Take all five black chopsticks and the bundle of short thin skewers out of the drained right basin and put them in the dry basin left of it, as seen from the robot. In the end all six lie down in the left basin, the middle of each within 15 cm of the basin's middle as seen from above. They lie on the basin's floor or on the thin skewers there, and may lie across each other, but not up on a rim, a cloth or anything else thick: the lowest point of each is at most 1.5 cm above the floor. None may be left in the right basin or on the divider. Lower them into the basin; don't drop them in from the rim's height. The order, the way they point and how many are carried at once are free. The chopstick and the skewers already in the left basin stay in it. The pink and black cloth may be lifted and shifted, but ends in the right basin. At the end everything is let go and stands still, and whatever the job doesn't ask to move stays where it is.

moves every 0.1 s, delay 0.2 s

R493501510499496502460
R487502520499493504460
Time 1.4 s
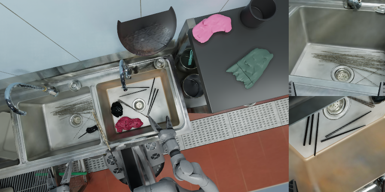C585 R519740236473564572409458503119e589733130 L369734162472560575593498536119e420708032

R477503537498488506460e515480535
R469505549496484507460e516474553
R466511553494483505461
R463508556494484504485
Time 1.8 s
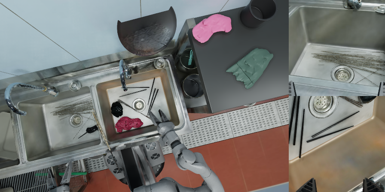C585 R511741250456563564415449492043e592727142 L369734162472560575593498536119e420708032

R466503553495487502500
R470501548495489499500
R475501540495491498500
R478501534495493497500
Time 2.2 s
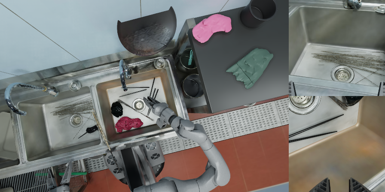C585 R498745271442566548420443481027e592716168 L369734162472560575593498536119e420708032

R483501528494494497500
R485483535497496498500e476498557
R487476540497497499500e467509564
R487473544496497498500e455517573
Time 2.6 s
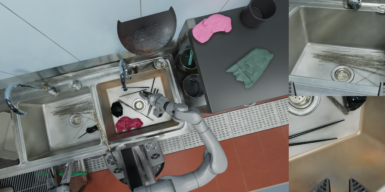C585 R492752277442572538419444482027e587712184 L369734162472560575593498536119e420708032

R486470545495497498500e447516577
R479468543494495497500e442508579
R474467539494494496500e441496577
R473465536494494495500e443485572
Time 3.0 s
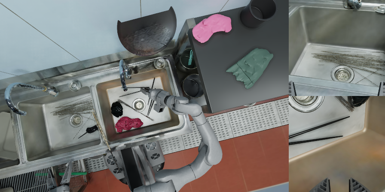C585 R496754285444575534418444488027e580716194 L369734162472560575593498536119e420708032

R477464531495494494500e449475562
R484464527496496494500e457470551
R492465522497498494500e468469537
R497469517499501496500e481471522
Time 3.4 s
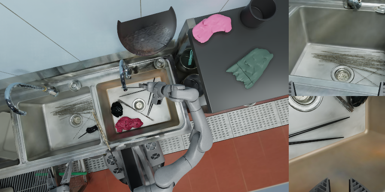C585 R492753292448583523415449492027e569715209 L369734162472560575593498536119e420708032

R502480509498502495500
R505488505496503494500
R506483504497504494500
R507481503497505493500
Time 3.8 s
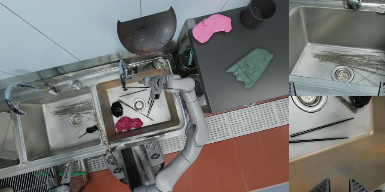C585 R493750294457589517410457497027e563704217 L369734162472560575593498536119e420708032

R511481500497506490500
R512478500497506488500
R517477498497508486500
R522479497497511484500
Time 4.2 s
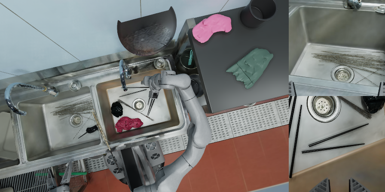C585 R499751290473596510404472507027e562689218 L369734162472560575593498536119e420708032

R523501496497511484500
R523523495496511484500
R515552492495507490500
R504563495496502496500
